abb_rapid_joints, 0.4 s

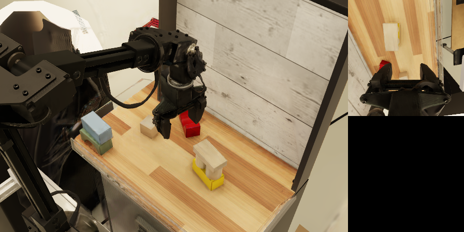R joints 3 -4 28 1 66 -75, 263 18 132, 0 0 -100, -98 22 0, 51. Camera -99 -299 677, 50 45 -74, 67 -74 0
MoveAbsJ [3.4,-4.0,28.0,1.3,65.7,-74.9], vmax, fine, tool0;
g_MoveTo 51.0;

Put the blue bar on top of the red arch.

MoveAbsJ [17.8,-5.4,31.3,1.1,63.8,-63.7], vmax, fine, tool0;
g_MoveTo 51.8;
